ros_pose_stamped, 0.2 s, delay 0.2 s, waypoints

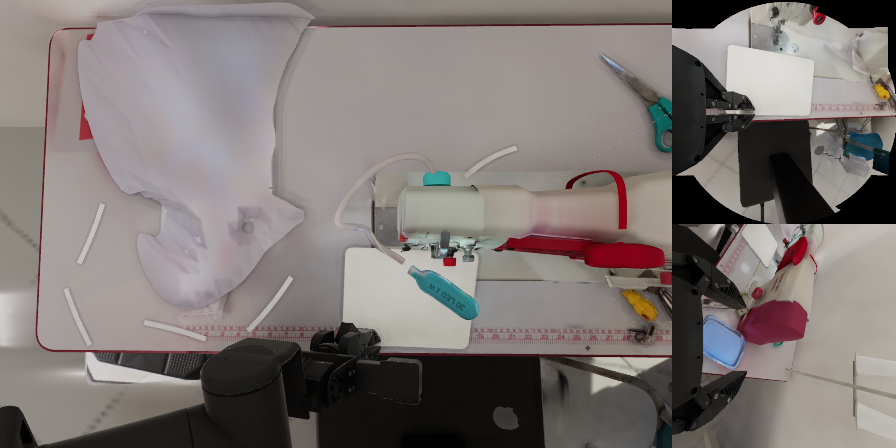R 262 -441 204, 74 32 -59, 38 -92 -2, 108. L 176 163 30, 3 -38 -93, -100 1 -4, 8. Camera 301 194 850, 7 3 -100, 1 -100 -3
right_pose: {position: {x: 0.2621, y: -0.4412, z: 0.2043}, orientation: {x: -0.877, y: -0.168, z: -0.440, w: 0.097}}
right_gripper: {position: 0.1080}
left_pose: {position: {x: 0.1756, y: 0.1634, z: 0.0305}, orientation: {x: 0.687, y: -0.701, z: 0.149, w: 0.123}}
left_gripper: {position: 0.0083}

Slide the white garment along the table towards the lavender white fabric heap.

left_pose: {position: {x: 0.1747, y: 0.1768, z: 0.0275}, orientation: {x: 0.684, y: -0.704, z: 0.148, w: 0.125}}
left_gripper: {position: 0.0000}
